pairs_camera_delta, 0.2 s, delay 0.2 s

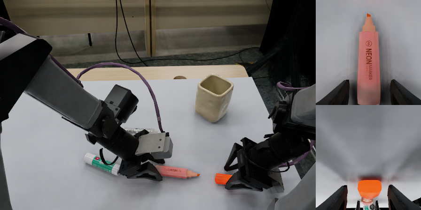R 170 169 622, -51 56 65, -13 69 -71, 44. L 2 156 642, 69 58 43, -14 69 -71, 43. Camera 578, 0 -71 -70

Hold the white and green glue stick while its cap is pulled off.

R: position x=-16 y=-24 z=-29 rotation rx=+7.4 ry=-3.9 rz=-6.9 grip=+1 | L: position x=-18 y=-24 z=-31 rotation rx=-8.8 ry=-7.1 rz=-5.7 grip=+1
